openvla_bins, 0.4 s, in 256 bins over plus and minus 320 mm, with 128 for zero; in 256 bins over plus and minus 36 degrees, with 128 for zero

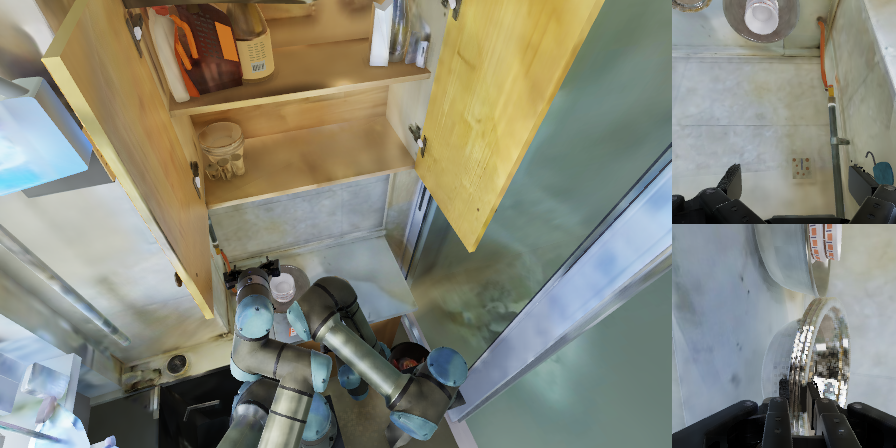R 2 386 1467, -16 -51 85, -5 -85 -52, 17. L -241 113 993, -25 -26 93, -95 23 -19, 88. Camera 1470, 0 -65 -76

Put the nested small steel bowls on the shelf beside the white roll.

129 117 121 127 129 129 0 128 128 128 128 128 128 255
